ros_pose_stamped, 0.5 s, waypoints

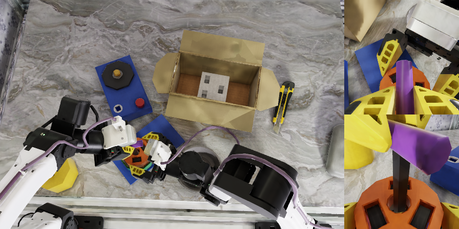R 204 114 57, 34 92 -19, 94 -35 -1, 78. L 209 135 126, 14 -70 -70, -97 -23 4, 15. Camera -3 -5 935, 35 3 -94, 4 -100 -2
right_pose: {position: {x: 0.2038, y: 0.1143, z: 0.0572}, orientation: {x: -0.636, y: -0.439, z: -0.521, w: 0.364}}
right_gripper: {position: 0.0781}
left_pose: {position: {x: 0.2085, y: 0.1346, z: 0.1255}, orientation: {x: 0.726, y: -0.567, z: 0.294, w: 0.256}}
left_gripper: {position: 0.0155}

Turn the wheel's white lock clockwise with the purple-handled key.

right_pose: {position: {x: 0.2015, y: 0.1153, z: 0.0572}, orientation: {x: -0.617, y: -0.465, z: -0.505, w: 0.385}}
right_gripper: {position: 0.0370}
left_pose: {position: {x: 0.1952, y: 0.1372, z: 0.1244}, orientation: {x: 0.592, y: -0.703, z: 0.220, w: 0.327}}
left_gripper: {position: 0.0000}
